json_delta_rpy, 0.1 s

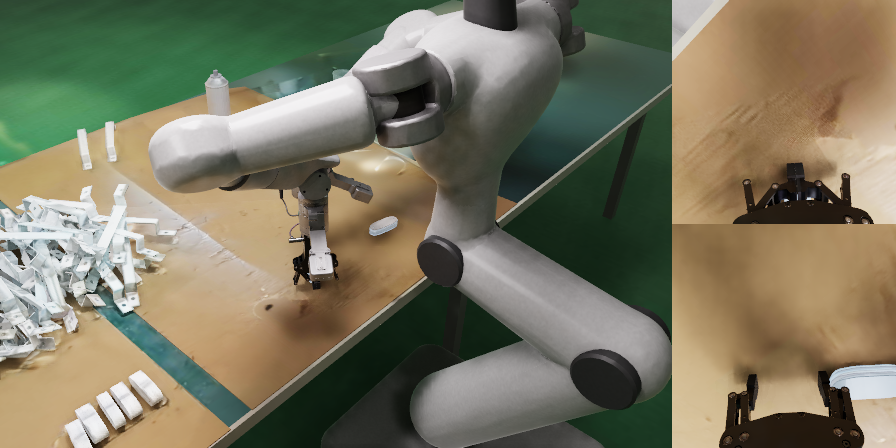R 315 114 13, 0 0 -100, -79 61 0, 61. L 212 190 7, -4 3 -100, 61 79 0, 0. Camera -499 892 876, 55 -59 -58, -73 -68 0

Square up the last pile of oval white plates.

{"right": {"position": {"x": -0.3, "y": -0.1, "z": -0.3}, "grip": 0.87}, "left": {"position": {"x": 1.0, "y": -1.0, "z": 0.1}}}
